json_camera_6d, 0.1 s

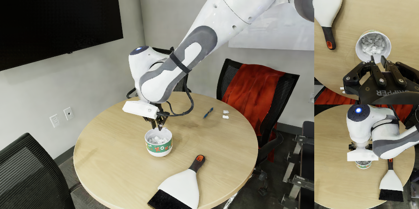R 0 96 777, 17 79 58, -87 -16 47, 26. Camera 587, -10 -87 -48
{"arm": {"position": [0.000, 0.096, 0.777], "rotation": [-0.472, 0.584, -0.660, -0.866, -0.165, 0.473], "gripper": 0.026}}

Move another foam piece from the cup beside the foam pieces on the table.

{"arm": {"position": [0.003, 0.104, 0.786], "rotation": [-0.370, 0.651, -0.662, -0.915, -0.135, 0.379], "gripper": 0.027}}
